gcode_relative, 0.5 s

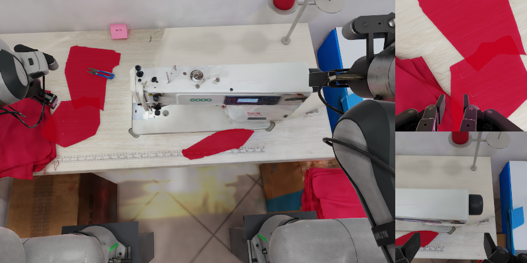R 344 -332 376, 46 0 -89, 1 -100 1, 89. L 452 429 80, 0 -1 -100, -43 -91 1, 30. Camera 65 -8 908, 31 -4 -95, -6 -100 2

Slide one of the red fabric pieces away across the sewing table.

T2 G91 G1 X1.9 Y2.4 Z-15.2 A0.0 B0.2 C0.0 S30.0
